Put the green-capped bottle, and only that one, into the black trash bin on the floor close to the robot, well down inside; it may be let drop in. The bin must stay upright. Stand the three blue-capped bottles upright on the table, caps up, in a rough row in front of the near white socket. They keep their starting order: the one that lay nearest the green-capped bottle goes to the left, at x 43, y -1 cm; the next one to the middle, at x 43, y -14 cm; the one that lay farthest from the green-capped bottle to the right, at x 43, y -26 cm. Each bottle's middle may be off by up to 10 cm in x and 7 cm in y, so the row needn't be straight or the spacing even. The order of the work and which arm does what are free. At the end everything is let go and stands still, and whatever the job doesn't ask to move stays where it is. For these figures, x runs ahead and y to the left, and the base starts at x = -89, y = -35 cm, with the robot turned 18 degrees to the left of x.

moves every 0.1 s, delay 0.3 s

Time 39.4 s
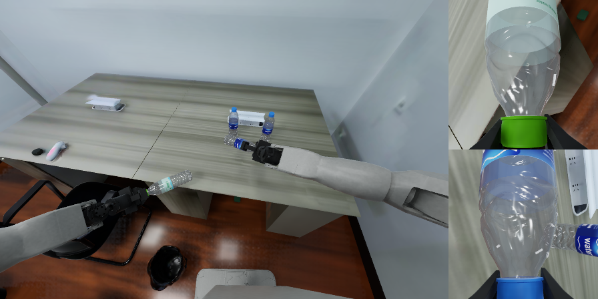C551 R542658376495569572531433567032e633595278 L407670319532570564535554423031e355557215 E500551

R502488513500489488490 L488512475503509509490
R504486516501487485490 L485522469502510512490
R500473524504486486490 L487528470501510512490
R498470526505486486490e495479512 L492531476502509511490
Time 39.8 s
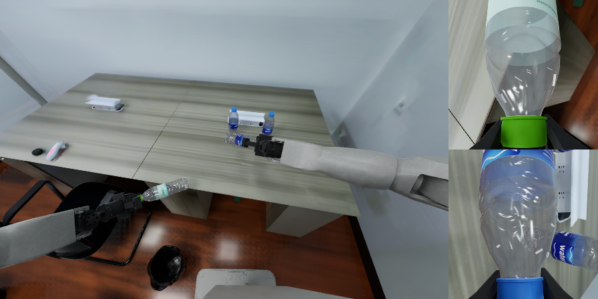C551 R544653381496569573516429568032e633586283 L402671314531571564523559423031e354549217 E500551

R499474524503486485490e495487508 L494533477502508511490
R500486519502487486490 L497535478502508511490
R501495514499487486490 L498535479502508511490
R499486519502486486490 L499536479502508511490
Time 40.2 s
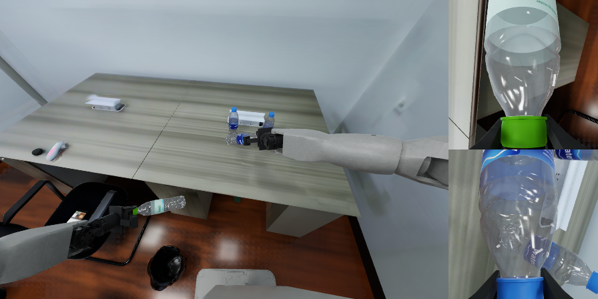C551 R546645389496567574488426566032e632574289 L397681304527574561500564423031e354550216 E500551

R497477523503487486490e493490507 L501536479502508511490
R496475525504487486490e493497506 L502536480501507512490
R497487520502487487490 L502536481501507512490
R499502513498487485490 L503536481501507511490
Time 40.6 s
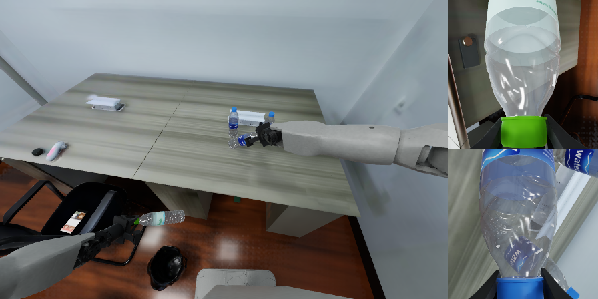C551 R547644394496569573460432562032e629568292 L396693297523575562478566428031e355561210 E500551

R497493518500487485490e490499507 L503536482501507512490
R493483524503486486490e489503506 L503534484502507512490
R493488523503487488490 L503532487502506512490
R496501517500488486490 L502533486501506513490e514534482
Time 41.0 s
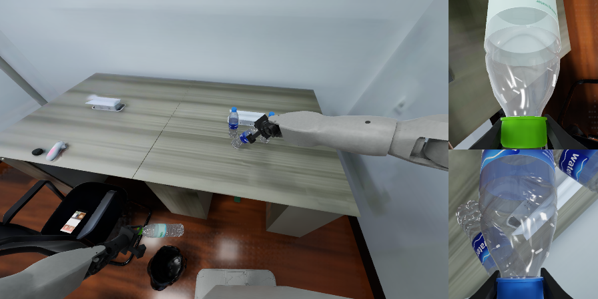C551 R547640401497569572436443552032e626565295 L396707289516578560458561433031e357574204 E500551

R493498518500487485490e485505508 L504534486501506513490e515535483
R489494521501486485490e483510507 L505535483500505512490
R488496522502487487490 L505537479499505513490
R490506519500487486490 L504533485500505513490
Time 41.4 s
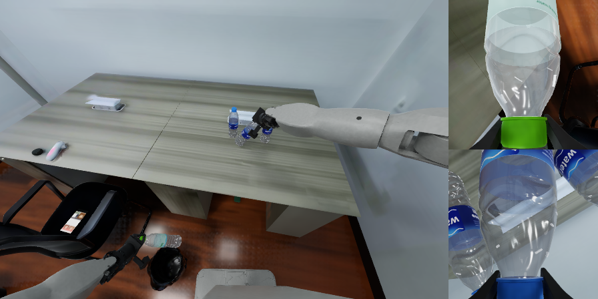C551 R545636410496568573418456536032e621564298 L395720283507579561439552440031e361586198 E500551

R487504519501486486490e478509509 L505532488500505513490
R485501519502486486490e478514507 L504532489499505513490
R487504517501488487490 L503531490499504513490
R493510507499493492490 L504519495500502508490
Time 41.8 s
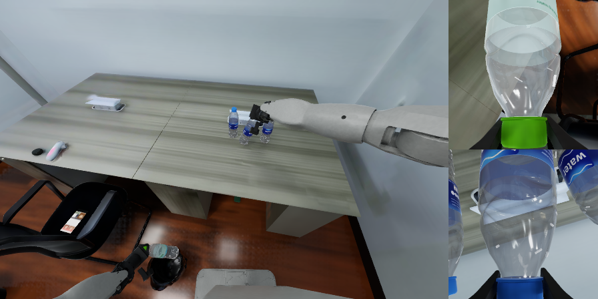C551 R542635419496568573405474518032e614565301 L396735274497581559425537446031e367598193 E500551

R493506505500494494490e491515501 L505517494500502506490
R493503505501493494490e493519499 L503517493499502508490
R498509505500495494490 L499517494499502509490
R500515500498497495490 L504512497500501504490
